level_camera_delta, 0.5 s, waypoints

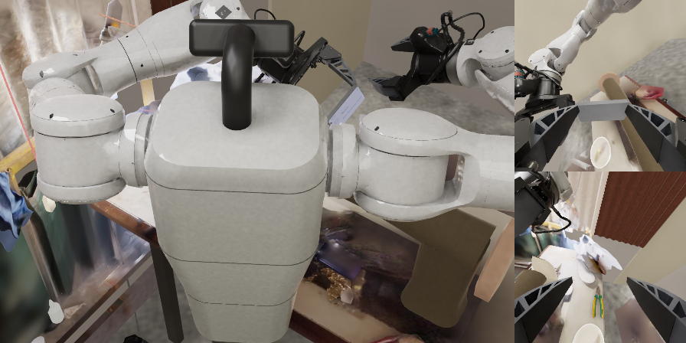R 249 734 987, -64 46 62, 56 -27 78, 89. L 145 723 866, 79 32 -52, -60 55 -58, 83. Camera 1093, 0 72 69, 100 0 0

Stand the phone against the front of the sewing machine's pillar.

R481455492521472501500 L488460585484477479485
